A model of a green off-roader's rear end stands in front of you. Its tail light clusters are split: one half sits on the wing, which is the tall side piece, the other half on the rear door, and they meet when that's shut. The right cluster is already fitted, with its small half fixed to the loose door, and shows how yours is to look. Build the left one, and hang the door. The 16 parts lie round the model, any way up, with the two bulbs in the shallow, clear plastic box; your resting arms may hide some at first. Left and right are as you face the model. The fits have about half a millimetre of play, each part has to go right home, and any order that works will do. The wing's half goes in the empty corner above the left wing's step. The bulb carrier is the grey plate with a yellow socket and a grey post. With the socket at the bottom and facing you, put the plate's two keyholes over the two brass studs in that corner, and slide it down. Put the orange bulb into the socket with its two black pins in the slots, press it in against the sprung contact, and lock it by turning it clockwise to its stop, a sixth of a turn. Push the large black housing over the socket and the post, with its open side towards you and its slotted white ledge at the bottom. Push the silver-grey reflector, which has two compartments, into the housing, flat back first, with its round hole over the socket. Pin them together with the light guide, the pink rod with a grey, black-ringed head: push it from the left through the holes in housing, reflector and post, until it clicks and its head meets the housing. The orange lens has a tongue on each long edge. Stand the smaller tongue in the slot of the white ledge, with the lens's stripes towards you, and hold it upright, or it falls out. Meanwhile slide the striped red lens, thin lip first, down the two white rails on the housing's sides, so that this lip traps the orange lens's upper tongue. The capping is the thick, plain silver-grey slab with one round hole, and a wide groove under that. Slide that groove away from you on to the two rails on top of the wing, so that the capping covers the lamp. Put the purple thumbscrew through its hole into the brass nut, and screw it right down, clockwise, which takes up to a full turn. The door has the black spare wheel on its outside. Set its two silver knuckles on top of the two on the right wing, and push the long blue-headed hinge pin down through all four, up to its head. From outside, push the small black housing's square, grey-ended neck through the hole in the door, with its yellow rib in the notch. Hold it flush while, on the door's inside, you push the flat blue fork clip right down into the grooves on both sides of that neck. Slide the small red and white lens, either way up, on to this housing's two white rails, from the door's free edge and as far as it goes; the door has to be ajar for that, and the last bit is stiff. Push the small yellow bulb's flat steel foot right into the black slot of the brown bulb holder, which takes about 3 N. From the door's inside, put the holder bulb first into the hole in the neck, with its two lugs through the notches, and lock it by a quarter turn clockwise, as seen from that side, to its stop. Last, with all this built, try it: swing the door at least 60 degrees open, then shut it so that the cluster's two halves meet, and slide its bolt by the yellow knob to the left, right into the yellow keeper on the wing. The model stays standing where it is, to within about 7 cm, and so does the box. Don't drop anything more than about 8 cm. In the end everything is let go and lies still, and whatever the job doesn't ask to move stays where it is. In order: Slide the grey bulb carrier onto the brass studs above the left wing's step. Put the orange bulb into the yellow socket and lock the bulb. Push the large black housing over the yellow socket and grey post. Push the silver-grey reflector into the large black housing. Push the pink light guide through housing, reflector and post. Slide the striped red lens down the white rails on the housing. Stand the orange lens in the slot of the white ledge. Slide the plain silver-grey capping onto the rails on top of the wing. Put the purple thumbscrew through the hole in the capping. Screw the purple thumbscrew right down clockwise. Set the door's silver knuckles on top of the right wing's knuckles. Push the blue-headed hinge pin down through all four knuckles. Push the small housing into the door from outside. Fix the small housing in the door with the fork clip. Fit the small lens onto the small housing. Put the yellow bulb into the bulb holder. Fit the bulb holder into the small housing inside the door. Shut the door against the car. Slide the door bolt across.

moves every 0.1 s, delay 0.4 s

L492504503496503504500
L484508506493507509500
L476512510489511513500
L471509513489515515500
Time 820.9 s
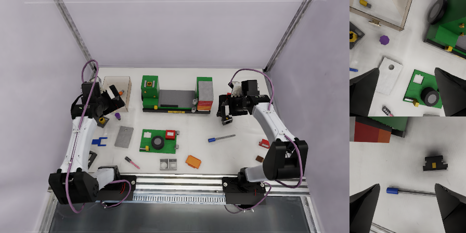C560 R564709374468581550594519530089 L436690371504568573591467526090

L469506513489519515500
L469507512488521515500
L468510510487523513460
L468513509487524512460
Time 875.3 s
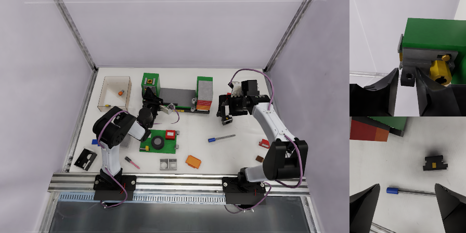C560 R564709374468581550594519530089 L467704405520497598500600503027

L495496486501499499500
L495494488
L496493490
L497491491
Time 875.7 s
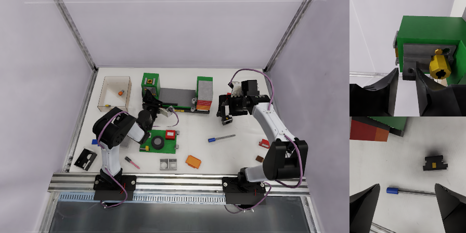C560 R564709374468581550594519530089 L466706403521499598499600502027

L498491492
L498492492
L498492492
L498493493
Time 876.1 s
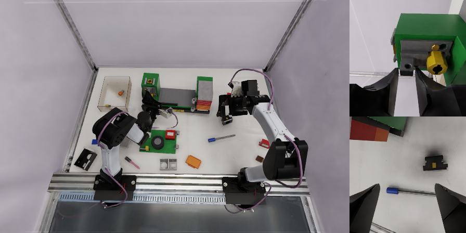C560 R564709374468581550594519530089 L465706401521499598499600501027

L497495496
L497498498
L497498499
L498497500
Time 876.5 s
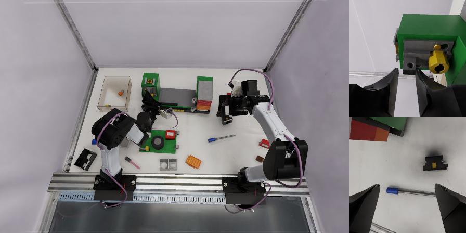C560 R564709374468581550594519530089 L466705400522498598499600502027

L499498500
L499498500
L500498500
L499498500
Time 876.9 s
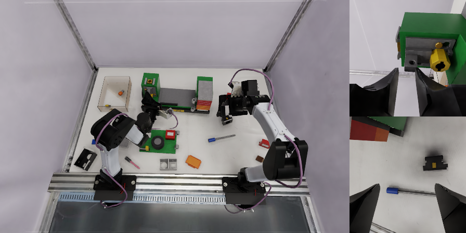C560 R564709374468581550594519530089 L465705399521498598500600502027

L499498500
L500498500
L500498500
L500498500
L500498500
L499498497500500501500
L499497494498500501500
L499497491497500501500
L500500489495500502500
L501508487491501504500
L501517486487501507500
L500513484487501507516
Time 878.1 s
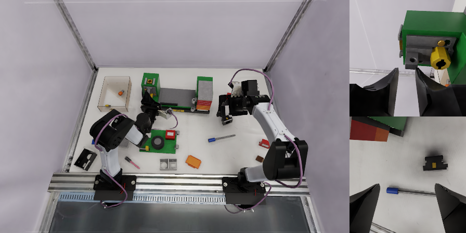C560 R564709374468581550594519530089 L465703398520497598501600503028

L500507484487501507516
L500491488490501505512
L500478494492501505500
L496482508488502503500
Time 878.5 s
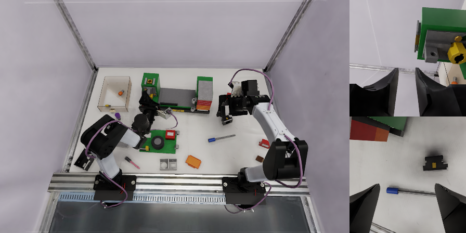C560 R564709374468581550594519530089 L464696393519495598502600505031

L494489522484503502500
L491510533478504500500
L488531536473505499500
L489549533468507497500
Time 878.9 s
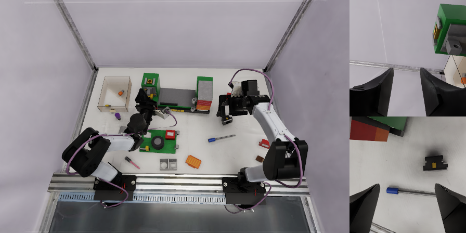C560 R564709374468581550594519530089 L462682388519493598504600507043

L490555530466508494500
L488557527465508491500
L487559525465507488500
L486562521464506486500
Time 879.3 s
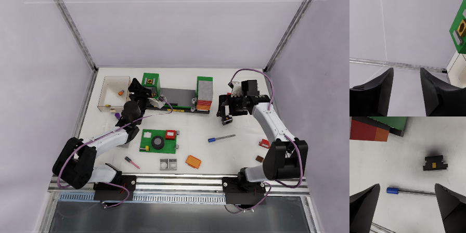C560 R564709374468581550594519530089 L455677397516502599510599496043

L486562518464505484500
L486558515465504482500
L486554513466503481500
L486552510467502480500
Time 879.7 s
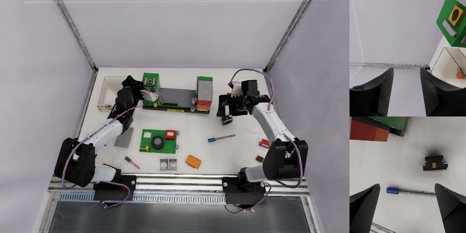C560 R564709374468581550594519530089 L448683403518518597518596479043

L485551508467501479500
L485550505468500478500
L484548504468499477500
L485546502469499476500
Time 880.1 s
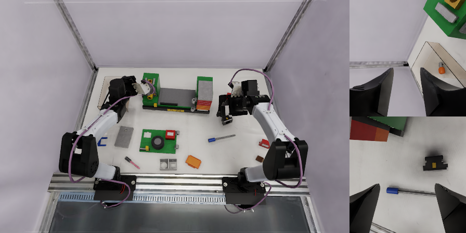C560 R564709374468581550594519530089 L441691409521536591533585459043

L485544501469498475500
L485542499470498474500
L485540497470497473500
L485539495471497472500
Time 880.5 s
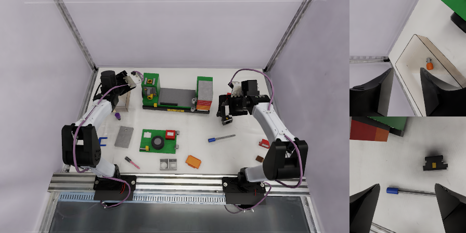C560 R564709374468581550594519530089 L433696413524548584549569447043

L485538494472496472500
L486538492472496471500
L487537491473495470500
L487535489473495469500
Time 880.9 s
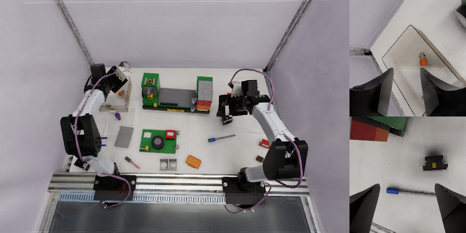C560 R564709374468581550594519530089 L424700416529557577566546441043

L488533487474494469500
L489532486475494469500
L491531485476494468500
L496533486478495469500
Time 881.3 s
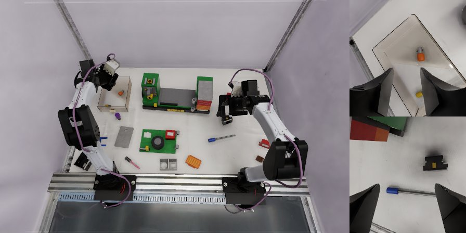C560 R564709374468581550594519530089 L416704418535562571578522442043

L501533487480496471500
L507530487482498475500
L514527489486500480500
L517524490489502485500
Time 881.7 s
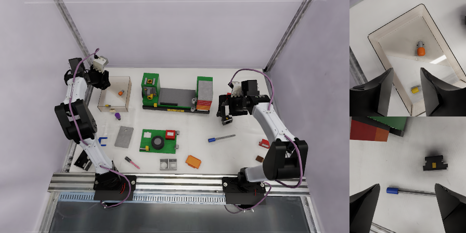C560 R564709374468581550594519530089 L409707419539563567585502448043

L517523491490503487500
L517525492491503489500
L516527493491503489500
L516529494491503490500
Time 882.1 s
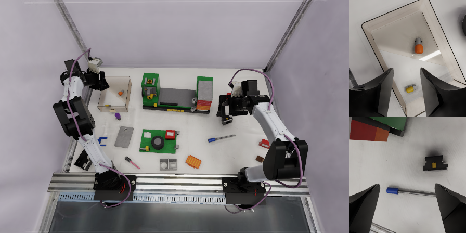C560 R564709374468581550594519530089 L407711418545562564587485454043

L517530493491503490500
L517529491491503490500
L516528490491503490500
L514526489491503490500
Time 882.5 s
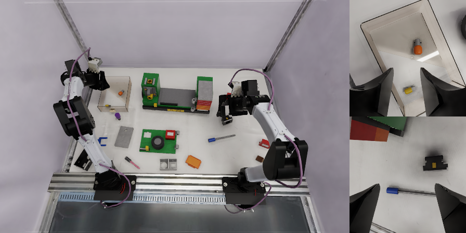C560 R564709374468581550594519530089 L407711419545562565588484454043

L514524489491503491500
L514524489491504491500
L513523489491503491500
L511518489492503493500
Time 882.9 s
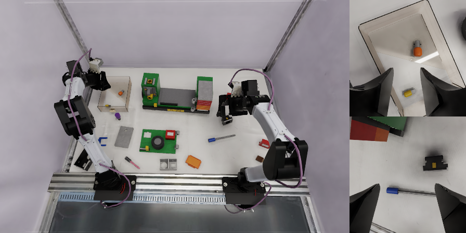C560 R564709374468581550594519530089 L408713420545561565588484454043

L508508492495502495500
L505499495498501498500
L502496499
L500496501
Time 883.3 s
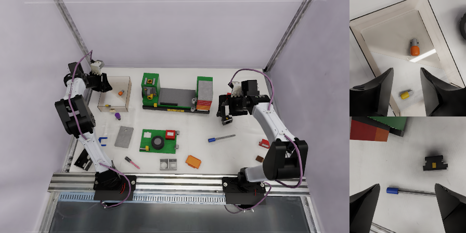C560 R564709374468581550594519530089 L410718418550562560585476454043

L499496501
L498496502
L498496502
L498496502
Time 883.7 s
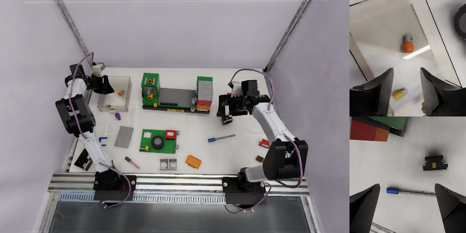C560 R564709374468581550594519530089 L412719416553563558584472454043

L498496502
L498496502
L498496501
L498496502
L500480501506499503500
L502464501512499506500
L504462499517498508500
L505464499522498510500
L503485501521497510500
L500507503518497509500
L498522505515496508500
L497526506513496507500
